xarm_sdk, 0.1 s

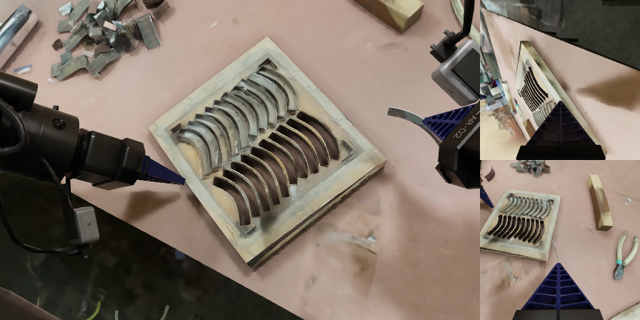R 459 -157 123, 23 67 -70, 95 -33 0, 2. L 301 127 33, 17 -66 -73, -16 71 -68, 0. Camera 203 -162 698, 22 31 -93, 41 -89 -20
right.set_servo_cartesian([459.2, -157.1, 123.1, 179.9, -45.2, 71.0])
right.set_gripper_position(14)
left.set_servo_cartesian([301.0, 127.0, 32.7, -137.1, 0.7, -166.5])
left.set_gripper_position(0)

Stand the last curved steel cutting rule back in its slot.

right.set_servo_cartesian([459.3, -157.0, 123.1, 179.9, -45.3, 71.0])
right.set_gripper_position(0)
left.set_servo_cartesian([296.1, 144.6, 48.1, -137.9, 4.0, -174.0])
left.set_gripper_position(164)
